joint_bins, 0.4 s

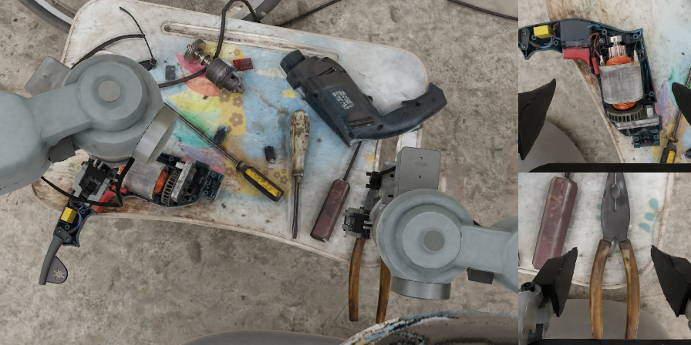R joints 1 48 -61 125 132 -4 84, 335 -88 67, 27 0 -96, -1 -100 0, 59. L joints -20 -26 63 -122 -157 -35 -88, 363 283 133, 10 20 -97, 90 -43 0, 92. Camera 115 60 974, 29 3 -96, 11 -99 0

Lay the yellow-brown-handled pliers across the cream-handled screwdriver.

136 131 108 115 125 133 110 161 128 128 128 128 128 128 128 255
